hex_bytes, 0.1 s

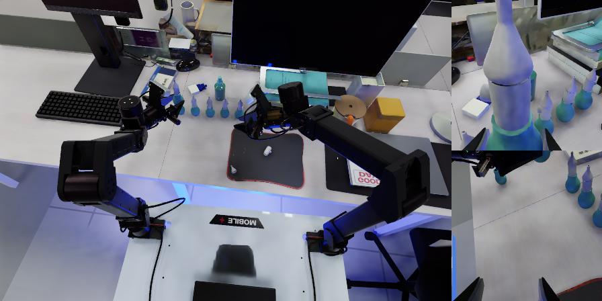R 54 619 451, -86 47 21, 38 30 88, 40. L -158 650 570, 63 17 76, 77 -1 -64, 38. Camera 819, 1 87 49, 100 -1 0

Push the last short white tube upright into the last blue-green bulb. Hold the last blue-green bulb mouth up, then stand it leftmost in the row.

7D38217F17957D987B86E7B175782C8A28037E2FFF
